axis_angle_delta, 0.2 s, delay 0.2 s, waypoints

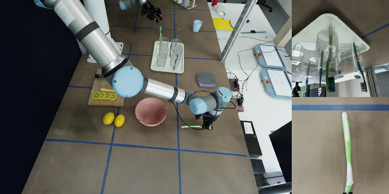R 741 -656 33, -1 -8 -100, -3 100 -8, 6. L 435 187 214, 68 -57 -47, 67 74 7, 42. Camera 403 -1121 985, -3 57 -82, 100 7 1

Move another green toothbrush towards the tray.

right position: -1.7 2.1 2.5; rotation: -0.06 0.00 1.00 7.3; gripper: 0.0
left position: 0.0 0.0 0.0; rotation: -0.01 -0.27 0.96 0.3; gripper: 4.2
